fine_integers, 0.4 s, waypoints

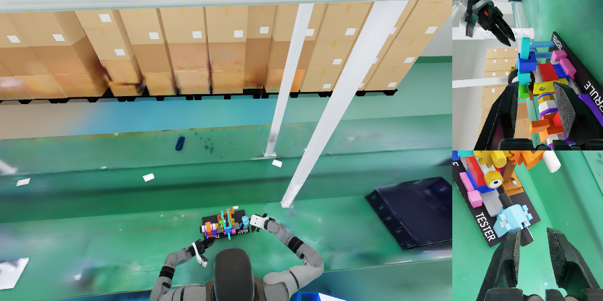R 328 -133 133, 57 54 -62, 82 -38 42, 26. L 238 78 109, 41 -89 -18, -7 16 -98, 36. Camera -47 25 1129, 66 -4 -75, -7 -100 -1
32812,-13271,13298,-21715,-16964,-13265,2605,23849,7826,10921,-4723,21671,-18147,3635

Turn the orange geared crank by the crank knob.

32368,-13557,13219,-21765,-16516,-13436,2754,23906,7805,10922,-4699,21747,-18111,3600
